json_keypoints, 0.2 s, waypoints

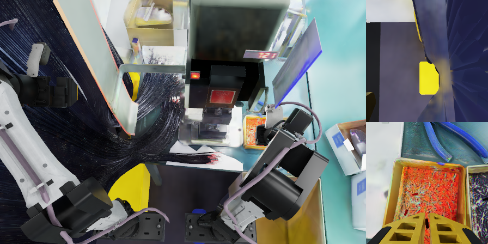R 318 -292 72, 56 6 -83, 5 -100 -4, 2. L 273 294 385, 48 0 -88, -2 -100 -1, 94. Camera -26 -29 898, 41 2 -91, 3 -100 0
{"right": {"points": [251.6, -299.2, 171.5, 317.9, -281.1, 72.5, 319.0, -303.6, 71.6]}, "left": {"points": [215.7, 295.1, 490.5, 271.6, 237.5, 384.7, 273.9, 351.4, 385.3]}}

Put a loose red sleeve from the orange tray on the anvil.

{"right": {"points": [219.5, -296.4, 175.4, 294.8, -266.5, 86.3, 299.0, -286.0, 85.6]}, "left": {"points": [215.7, 295.0, 490.6, 271.6, 237.4, 384.7, 274.0, 351.4, 385.4]}}
